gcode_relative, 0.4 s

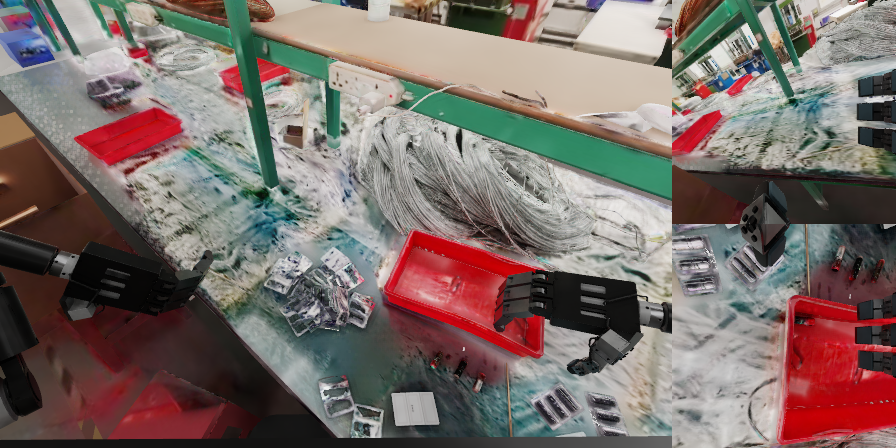R 320 -442 112, -6 -26 -96, -89 -42 17, 114, tips -111 -41 144, -160 -172 129, -134 -193 130, -108 -213 121. L 464 420 198, 89 31 -35, 31 -95 -5, 114, tips -111 41 144, -161 174 130, -136 197 129, -109 215 122. Base. Camera 41 -2 768, 69 1 -72, 0 -100 -1

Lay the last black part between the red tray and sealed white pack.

T1 G91 G1 X-14.4 Y-45.5 Z-23.9 A0.3 B-0.4 C-2.7 S114.0
T1 M100 (index) -0.8 -0.3 -3.9
M100 (base) 0.0 0.0 -0.1
